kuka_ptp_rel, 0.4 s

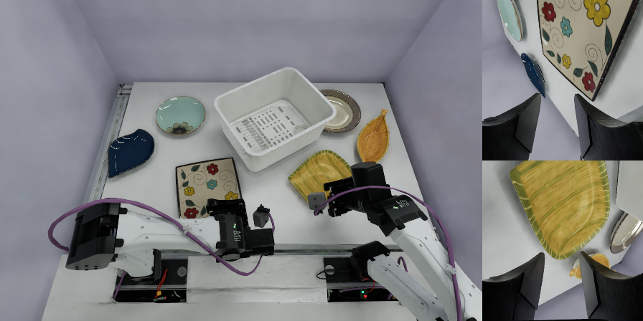R joints 17 41 34 -47 -7 -86, 214 -255 112, 51 28 -81, 80 19 57, 41. L joints -84 85 56 -64 -53 -7, 156 119 127, 79 10 -60, -59 -14 -79, 41. Camera -115 46 863, 50 -1 -87, -1 -100 0

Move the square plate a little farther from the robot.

R: PTP_REL {A1 -4.45, A2 0.27, A3 1.02, A4 -0.19, A5 -0.68, A6 -3.48}
R: GRIP(40.1)
L: PTP_REL {A1 -0.28, A2 -0.80, A3 0.67, A4 1.51, A5 -1.18, A6 1.29}
L: GRIP(40.2)
